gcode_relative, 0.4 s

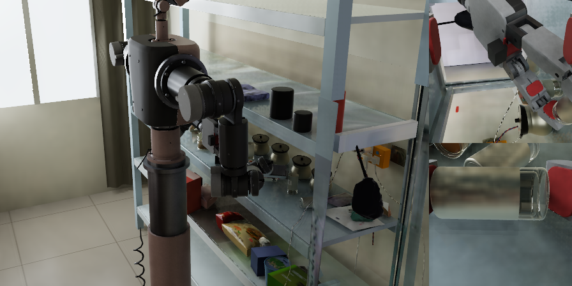R 470 85 35, 49 73 -47, 82 -57 -3, 66. L 335 120 139, 8 -99 -10, 7 11 -99, 106. Base. Camera -513 -1553 869, 38 86 -34, 91 -41 0

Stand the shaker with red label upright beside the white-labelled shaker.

T1 G91 G1 X-6.5 Y-1.9 Z21.1 A0.3 B0.0 C0.0 S13.6
T2 G91 G1 X3.3 Y-1.5 Z-2.2 A1.2 B-4.2 C-0.8 S105.7
